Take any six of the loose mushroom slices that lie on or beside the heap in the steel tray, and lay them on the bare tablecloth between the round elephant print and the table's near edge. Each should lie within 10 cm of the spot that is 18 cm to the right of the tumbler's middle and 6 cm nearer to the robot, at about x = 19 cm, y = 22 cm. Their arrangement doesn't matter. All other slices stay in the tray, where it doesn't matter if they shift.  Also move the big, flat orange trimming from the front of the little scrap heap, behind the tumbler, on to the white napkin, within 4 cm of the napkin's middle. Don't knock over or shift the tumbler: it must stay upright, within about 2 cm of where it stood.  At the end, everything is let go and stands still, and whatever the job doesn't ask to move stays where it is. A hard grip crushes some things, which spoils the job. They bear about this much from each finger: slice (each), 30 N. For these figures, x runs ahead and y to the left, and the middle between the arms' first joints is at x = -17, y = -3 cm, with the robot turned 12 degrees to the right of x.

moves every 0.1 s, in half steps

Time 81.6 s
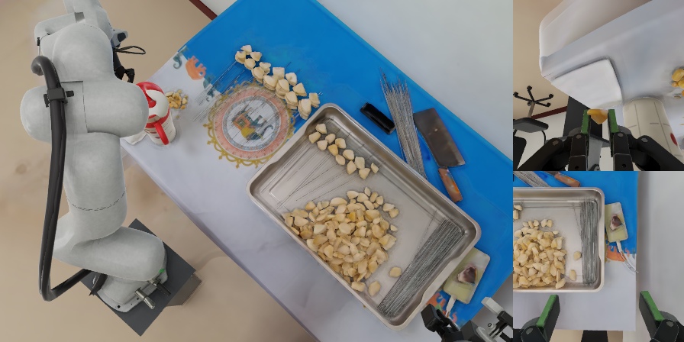C575 R597746235531589535576499435091e490701131 L393823390513585449596503528023e416698331

L514530441508456497490
L518524455508466497490
L520526465508476497490
L521526474509484499490
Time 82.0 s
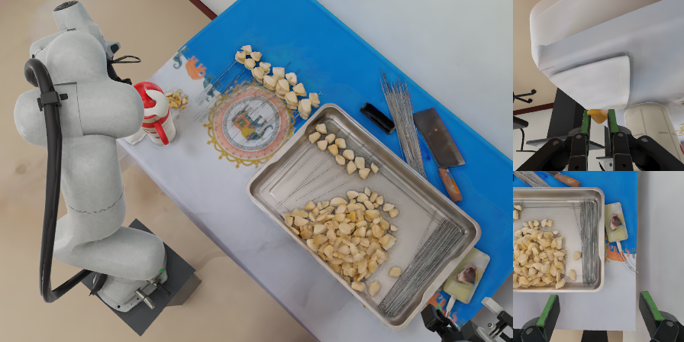C575 R597746235531589535576499435091e490701131 L392828383520585451591502542023e414696329

L521526481509486499490
L522526483509488499490
L522522486508490497490
L522516490508490497490
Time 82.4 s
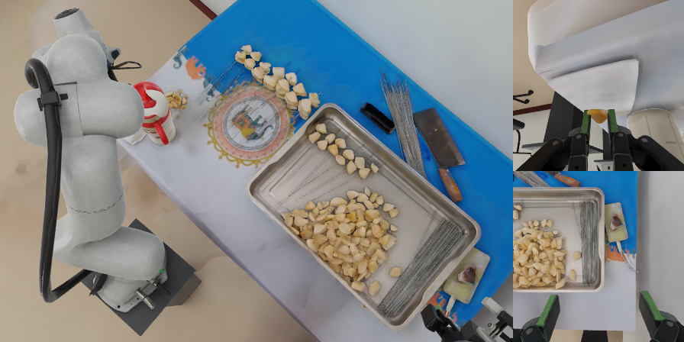C575 R597746235531589535576499435091e490701131 L392831381521585452590502543023e414696329

L521516496508492497490
L521518499508492497490
L519522500508492497490
L518526498506492498490
